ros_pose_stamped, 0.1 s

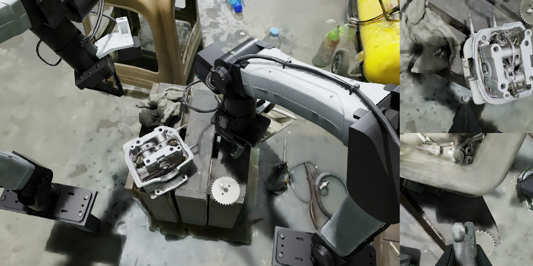R 187 -97 96, -5 -10 -99, -41 -90 11, 15. L 213 166 185, -4 -46 -89, -83 -48 29, 0. Camera -113 -74 720, 44 9 -89, 19 -98 -1
right_pose: {position: {x: 0.1867, y: -0.0974, z: 0.0959}, orientation: {x: 0.976, y: -0.211, z: -0.012, w: 0.054}}
right_gripper: {position: 0.0152}
left_pose: {position: {x: 0.2129, y: 0.1657, z: 0.1847}, orientation: {x: 0.855, y: -0.462, z: 0.092, w: 0.217}}
left_gripper: {position: 0.0000}

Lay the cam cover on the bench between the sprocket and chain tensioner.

right_pose: {position: {x: 0.1736, y: -0.1065, z: 0.0761}, orientation: {x: 0.978, y: -0.193, z: -0.016, w: 0.083}}
right_gripper: {position: 0.0000}
left_pose: {position: {x: 0.2131, y: 0.1658, z: 0.1850}, orientation: {x: 0.855, y: -0.463, z: 0.092, w: 0.217}}
